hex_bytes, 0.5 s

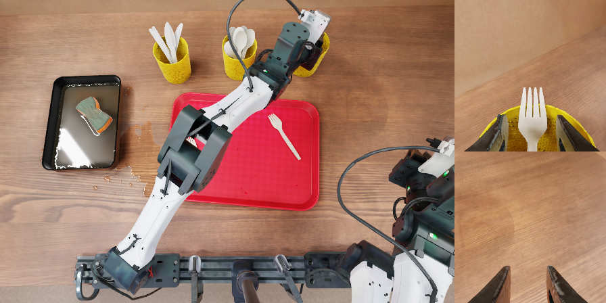R 405 628 184, 39 51 77, 89 1 -45, 26. L 217 659 514, 58 30 76, 79 0 -61, 37. Camera 790, -1 96 29, 100 1 0

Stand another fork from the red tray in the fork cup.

800800800800800800BA37FE7FA7F88008008009EF
